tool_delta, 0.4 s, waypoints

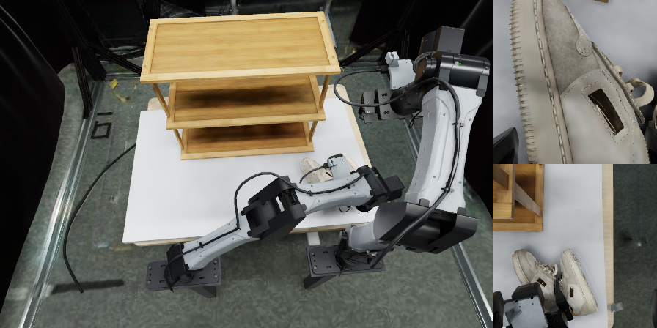R 312 536 440, -5 89 45, 100 1 10, 98. L 233 795 374, -22 76 61, 94 1 34, 80. Camera 842, -2 87 49, 100 2 0

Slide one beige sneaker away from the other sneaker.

R500500500500500500500 L498497504501499501499
